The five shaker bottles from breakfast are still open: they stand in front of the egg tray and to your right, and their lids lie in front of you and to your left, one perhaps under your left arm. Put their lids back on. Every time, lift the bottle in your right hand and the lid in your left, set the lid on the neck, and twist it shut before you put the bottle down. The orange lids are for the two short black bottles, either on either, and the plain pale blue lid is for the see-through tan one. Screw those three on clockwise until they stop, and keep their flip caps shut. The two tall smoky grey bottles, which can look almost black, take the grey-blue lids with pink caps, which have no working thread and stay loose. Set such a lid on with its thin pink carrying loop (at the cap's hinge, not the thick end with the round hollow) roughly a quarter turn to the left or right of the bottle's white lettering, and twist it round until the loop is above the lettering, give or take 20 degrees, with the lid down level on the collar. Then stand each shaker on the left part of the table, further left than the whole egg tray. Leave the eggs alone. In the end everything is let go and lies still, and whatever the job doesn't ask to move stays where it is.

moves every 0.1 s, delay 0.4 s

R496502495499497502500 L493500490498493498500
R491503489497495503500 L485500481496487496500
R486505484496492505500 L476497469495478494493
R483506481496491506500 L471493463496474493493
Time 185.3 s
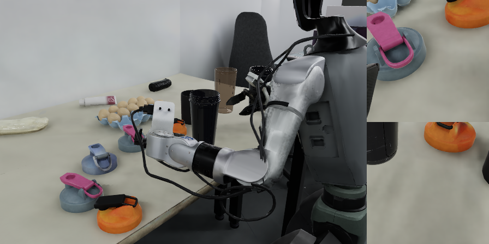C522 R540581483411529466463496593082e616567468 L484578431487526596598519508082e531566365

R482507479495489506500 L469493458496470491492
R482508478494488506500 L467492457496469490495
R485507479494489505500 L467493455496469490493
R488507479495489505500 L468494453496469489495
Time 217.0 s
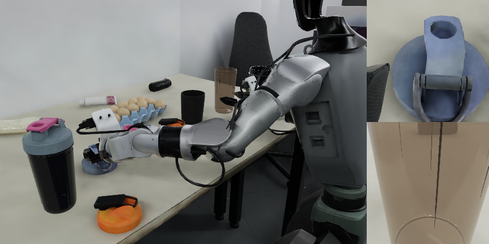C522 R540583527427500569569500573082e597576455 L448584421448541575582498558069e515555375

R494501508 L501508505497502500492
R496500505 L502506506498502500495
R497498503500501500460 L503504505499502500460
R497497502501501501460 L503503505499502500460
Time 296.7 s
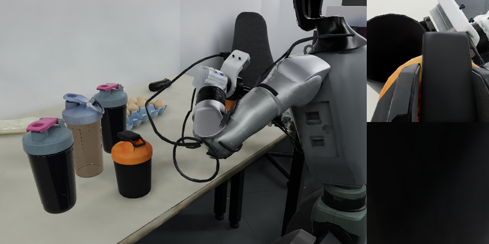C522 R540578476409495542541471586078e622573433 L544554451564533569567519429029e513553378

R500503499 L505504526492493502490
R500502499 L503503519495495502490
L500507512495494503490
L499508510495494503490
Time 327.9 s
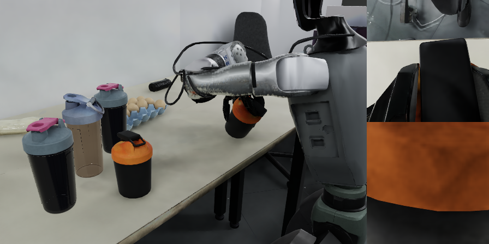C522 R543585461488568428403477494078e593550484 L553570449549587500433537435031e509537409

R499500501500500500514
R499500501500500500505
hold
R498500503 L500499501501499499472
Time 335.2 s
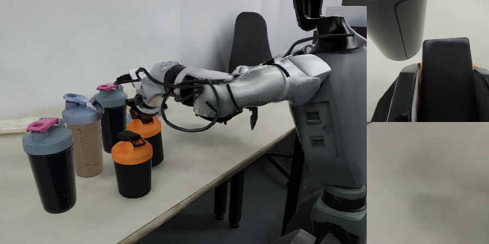C522 R542588464489568427403477493082e586540486 L471567436464560572589498546029e513531367

L499506496
L500506497
L499505497
L500505497
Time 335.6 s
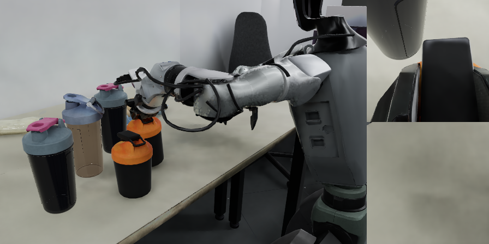C522 R542588464489568427403477493082e586540486 L471567435464560571589498546029e513531367

L500505497
L500505498
L500505498
L500505498
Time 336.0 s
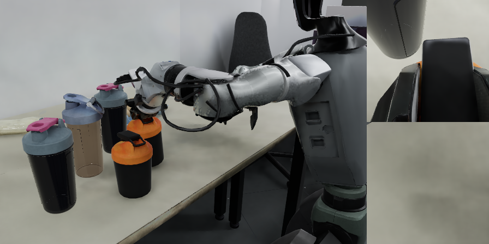C522 R542588464489568427403477493082e586540486 L471567435465561571589498545029e513531367

L500505498
L500505498
L500505498
L500505497499499499540
L500505497499499499540
L500504498499499499540
L500502499499500500528
L499500500500500500513
L500499500500500500505
hold
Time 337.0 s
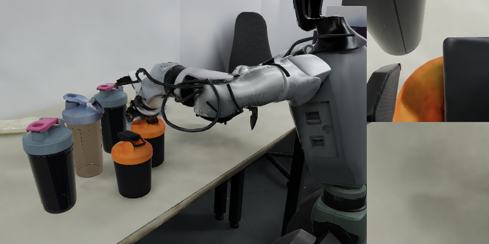C522 R542588464489568427403477493082e586540486 L472568435465562571589498546062e513531367

hold
hold
L501494497502500502500
L503489493504500503500
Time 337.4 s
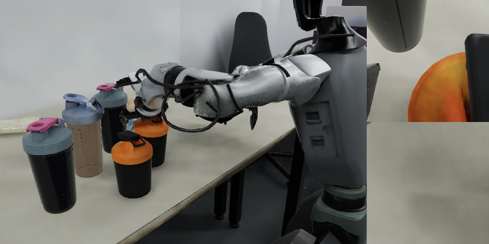C522 R542588464489568427403477493082e586540486 L472569434465562570589498546082e513531367

L506483491507500503500
L507474495510501505500
L507469498512502505500
L507464501514502506500
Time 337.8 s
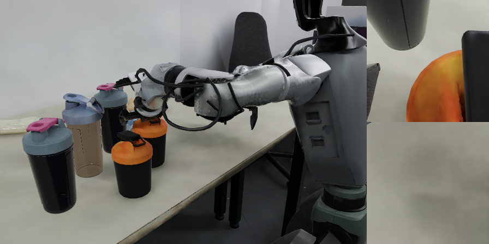C522 R542588464489568427403477493082e586540486 L471569432464563569588499547082e514529366

L508462497516502506500
L510463490517501506500
L508472490513500504500
L507482491508499502500
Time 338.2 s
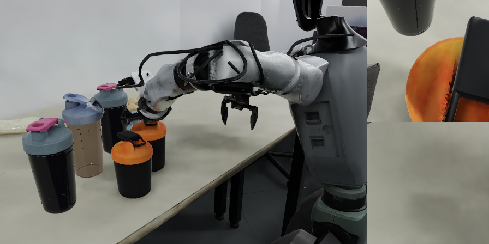C522 R542588464489568427403477493082e586540486 L474565426461560570588501548082e519518363

L505492493
L505499492
L502503493
L501502496
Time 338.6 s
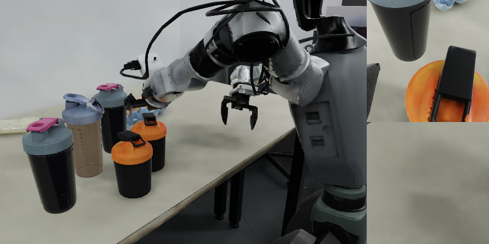C522 R542588464489568427403477493082e586540486 L477554424459546579588499547082e525507364

L499500498
L499496501
L498495501
L498494502
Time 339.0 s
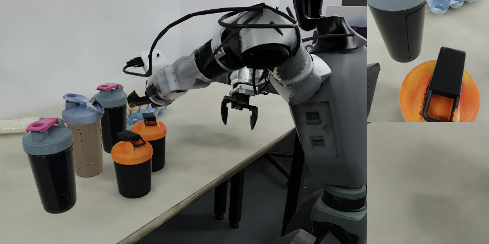C522 R542588464489568427403477493082e586540486 L479553422460545579588497546082e528509360

L498495502
L498496501
L499497501
L499498500
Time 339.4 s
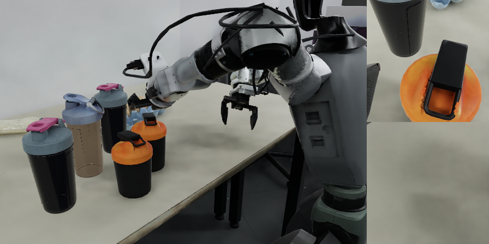C522 R542588464489568427403477493082e586540486 L479553422460546579588497547082e528509360

hold
hold
hold
hold
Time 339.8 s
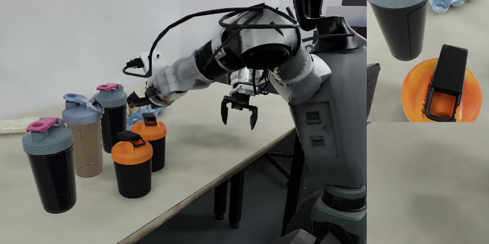C522 R542588464489568427403477493082e586540486 L479552422459545579588498547082e528509360

R496496498496505503500
R492492497491510505500
R487491493484516507500
R483492490479519508500
R482492488476521508500
R481491487475521508500
R483490485475521507500
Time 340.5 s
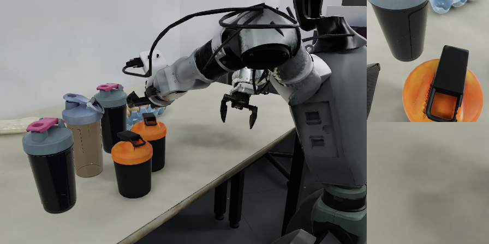C522 R540587464481563425404473502082e588541486 L478552422459545579588498547082e528509360

R484489484475521507500
R486487481475521507500
R487486482475522507500
R489485481475522507500
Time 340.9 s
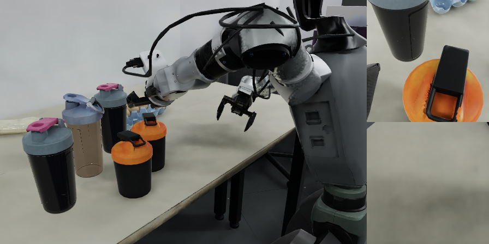C522 R535585460457539419410470533082e592546485 L478552422459545579588498547082e528509360

R491484480476522507500
R492484481478519507500
R494484481479516507500
R494487484481512507500
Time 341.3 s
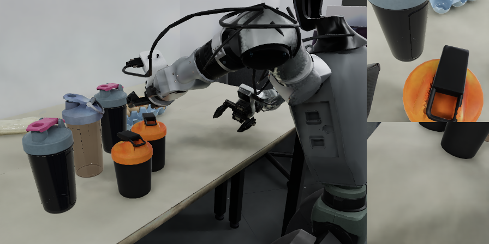C522 R530582454434512426426478563082e597552484 L478552422459545579588498547082e528509360

R496488486483509507500
R498492490490504505500
R501496495496501502500
R502499496e505505496
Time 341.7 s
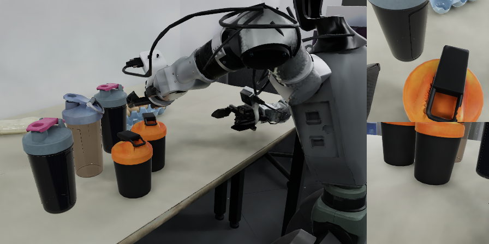C522 R526577449417490445445493583082e600557481 L478552422459545579588498547082e528509360

R502500495e505505496
R502500495
R502499494
R502499495
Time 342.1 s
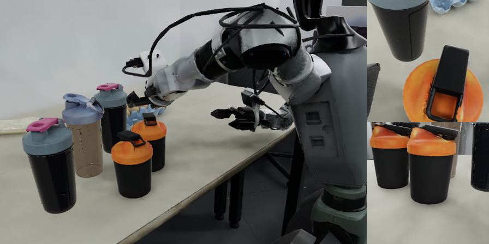C522 R525575447415481452451499587082e600561478 L478552422459545579588498547082e528509360

R502500496
R501501498
hold
hold
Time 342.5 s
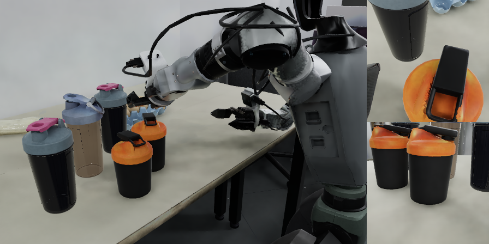C522 R525575447415480451450499587082e601562477 L478552422459545579588498547082e528509360

hold
hold
hold
hold
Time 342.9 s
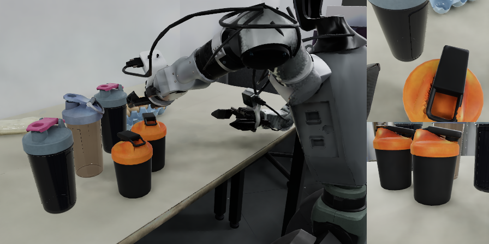C522 R525575446415480451450500586082e602562477 L478552422459545579588498547082e528509360

hold
hold
hold
hold
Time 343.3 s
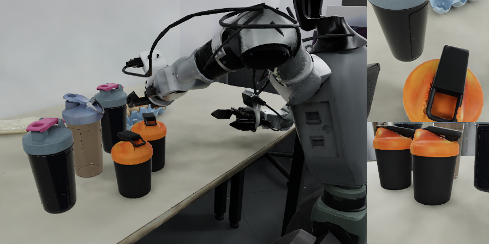C522 R525575446415480451450500587082e602562477 L478552422459545579588498547082e528509360

hold
hold
hold
hold
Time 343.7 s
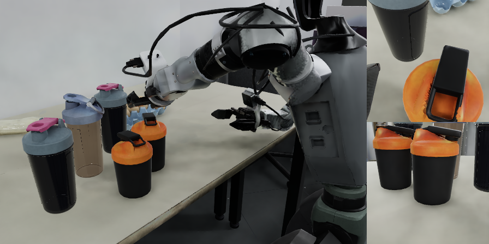C522 R525575446415480451450500587082e602562477 L478552422459545579588498547082e528509360

done
